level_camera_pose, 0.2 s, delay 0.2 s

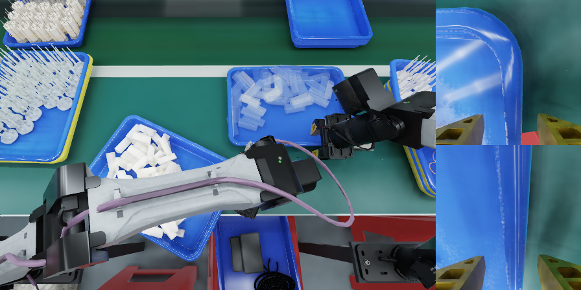R 249 535 216, -19 96 20, 2 21 -98, 41. L 21 531 86, -23 97 10, 85 25 -46, 42. Camera 565, 0 93 36, 100 0 0
R562634304481596520502521402041 L505633271477597510585525454042

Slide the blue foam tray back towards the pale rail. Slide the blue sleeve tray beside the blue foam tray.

R562634304481596520502521402042 L506634272481598511587522455042
